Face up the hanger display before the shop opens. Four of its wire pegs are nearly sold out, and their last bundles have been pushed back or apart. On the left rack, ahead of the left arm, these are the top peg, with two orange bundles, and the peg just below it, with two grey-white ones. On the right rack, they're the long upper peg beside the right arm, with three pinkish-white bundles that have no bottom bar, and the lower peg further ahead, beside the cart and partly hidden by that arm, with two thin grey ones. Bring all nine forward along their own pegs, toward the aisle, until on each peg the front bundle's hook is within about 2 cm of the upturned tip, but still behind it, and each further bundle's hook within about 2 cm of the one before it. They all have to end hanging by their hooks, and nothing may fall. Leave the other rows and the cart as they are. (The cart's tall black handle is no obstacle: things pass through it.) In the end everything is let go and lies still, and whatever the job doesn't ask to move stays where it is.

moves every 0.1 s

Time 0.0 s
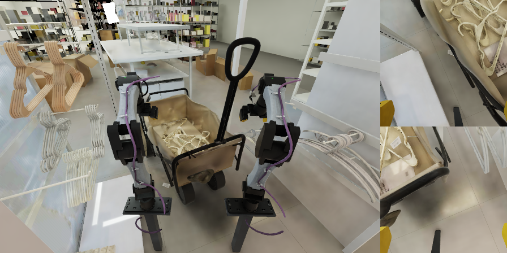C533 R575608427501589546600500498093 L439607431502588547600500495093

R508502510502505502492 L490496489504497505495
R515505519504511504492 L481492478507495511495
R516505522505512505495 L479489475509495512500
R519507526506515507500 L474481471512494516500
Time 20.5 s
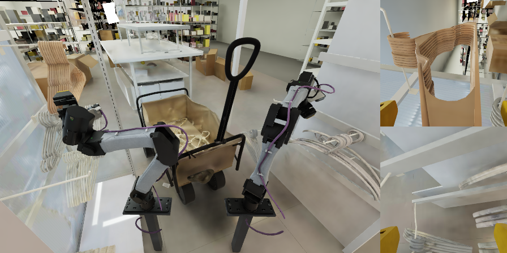C533 R649603447563563545526538411079 L381569398455475586490597523087

R506490479493494500500
R508490478492494500500
R514487472491494499500
R510492480493495500500
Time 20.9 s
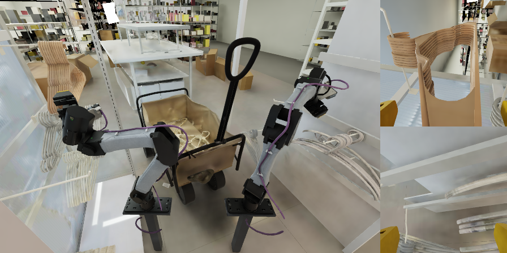C533 R654596437566563542527533409079 L381569398455475586490597523087

R511499481492494500500
R513506481490493501500
R518504476489493500500
R526505472489495498500
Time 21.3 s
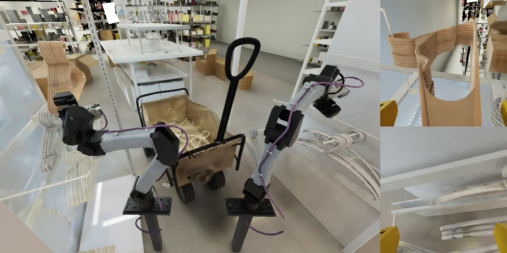C533 R660592427569562537527526407079 L381569398455475586490597523087

R529513475488494499500
R529521480487493500500
R531524482488493500500
R533527483488493500500
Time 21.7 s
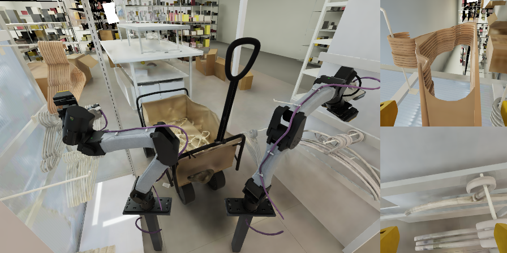C533 R667592417572562531526517405079 L381569398455475586490597523087

R534527486489493500500
R528525495492492501500
R526526500493492501500
R524525502494492501500
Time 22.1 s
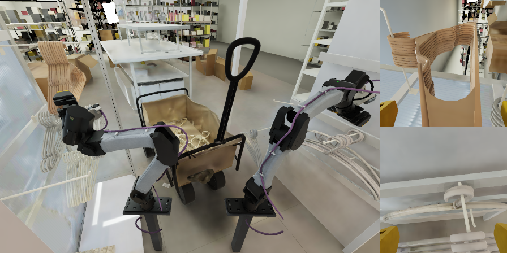C533 R674594409574562526527507404079 L381569398455475586490597523087

R524524501494493501500
R524525501495494502500
R522527503495494503500
R519525506496494503500
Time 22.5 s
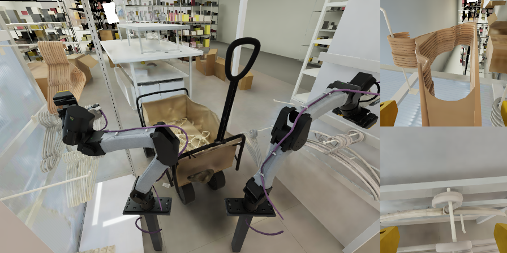C533 R678595405575562523528503404079 L381569398455475586490597523087

R518523506497494502500
R517521506497494502500
R518523505497495503500
R517524506497495503500
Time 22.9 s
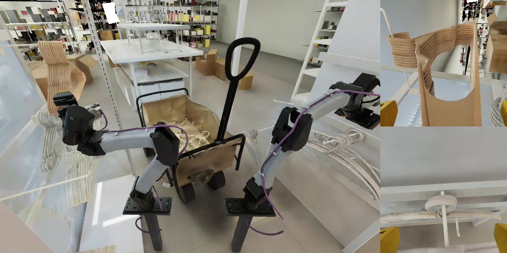C533 R680595403576562522528500404079 L381569398455475586490597523087

R516524508498495504500
R514522510499495503500
R512521511499495503500
R512521511499495503500
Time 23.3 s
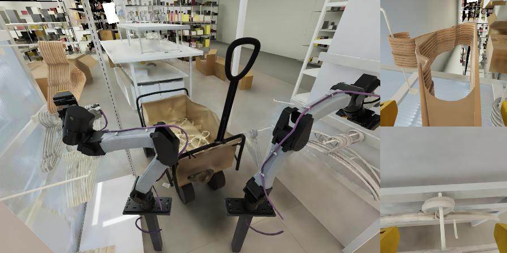C533 R681595403576561522528499404079 L381569398455475586490597523087

R511522511499495504500
R511523511499495505500
R509521509499496504500
R506513506500497503500
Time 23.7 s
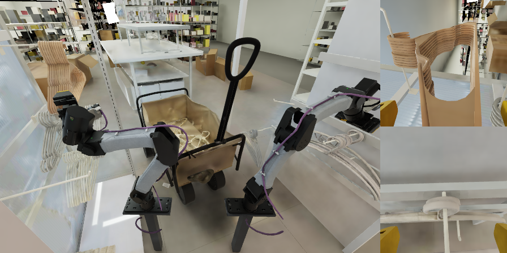C533 R683601405573565524532499405079 L381569398455475586490597523087

R502502503
R500497501
R500496500
R500497500
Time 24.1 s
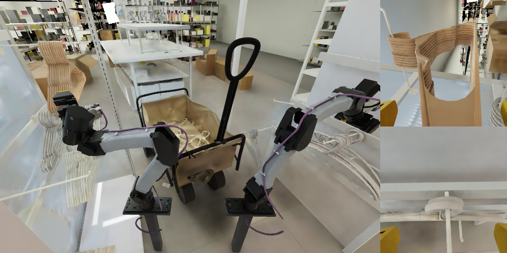C533 R684602406572565525533500406079 L381569398455475586490597523087

R500497499
R500497499
R500497499
R500497500
R500497500
R500497500
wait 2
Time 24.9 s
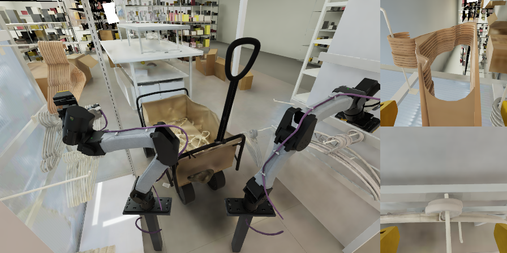C533 R684601406573564525533500406079 L381569398455475586490597523087

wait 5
R506512502499500502500 L498500499
R512522505498500504500 L497500499499500500500
R517529507498500505500 L496500499498499499500
R517529507498500505500 L495500499
